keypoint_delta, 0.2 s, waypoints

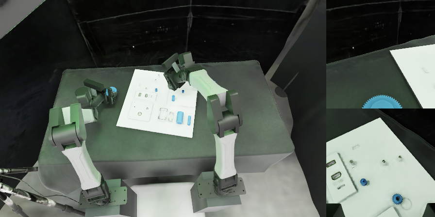R 31 811 621, -53 72 45, 66 2 75, 33. L -302 849 612, 38 25 89, 92 2 -39, 59. Camera 889, -2 86 51, 100 2 0

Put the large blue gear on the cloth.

R512507507520499533525497514 L497525499486501508498503497
